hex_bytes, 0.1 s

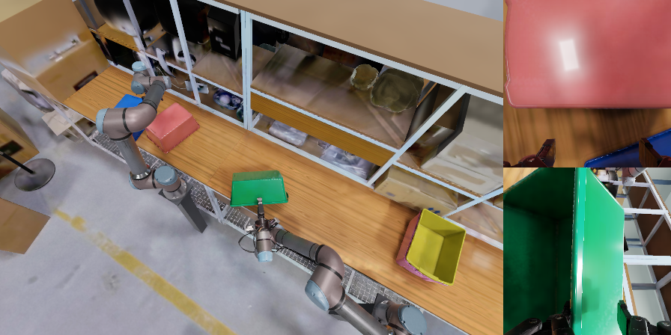R 45 1291 498, -8 -8 99, 0 -100 -8, 49. L -665 1284 1217, 0 100 -1, -68 0 -73, 88. Camera 1479, 0 88 48, 100 0 0

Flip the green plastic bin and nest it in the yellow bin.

7FF8428068068037F9E3F800800800800800800000
